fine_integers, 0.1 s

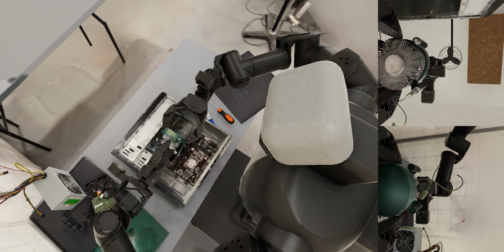R 344 60 312, 1 99 -14, 100 -1 0, 88. L 341 68 293, 0 -99 14, 0 14 99, 85. Camera 179 203 985, 20 -29 -93, -82 -57 0
34442,6022,31220,-13199,-13116,-11427,8837,34137,6821,29296,14287,-31,29,8462

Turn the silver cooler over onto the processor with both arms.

34445,6022,31230,-13204,-13114,-11423,4799,34137,6821,29296,14284,-41,34,4812
